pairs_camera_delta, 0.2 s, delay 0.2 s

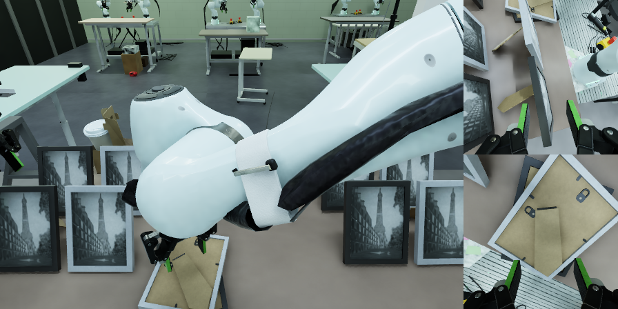R -93 206 539, 0 84 54, 84 -29 45, 72. L -499 30 588, 59 80 6, -12 15 -98, 53. Camera 565, 0 -84 -54

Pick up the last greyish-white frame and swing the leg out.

R: position x=+1 y=+33 z=+23 rotation rx=-0.1 ry=+0.2 rz=+0.8 grip=+1 | L: position x=+0 y=+0 z=+0 grip=-1
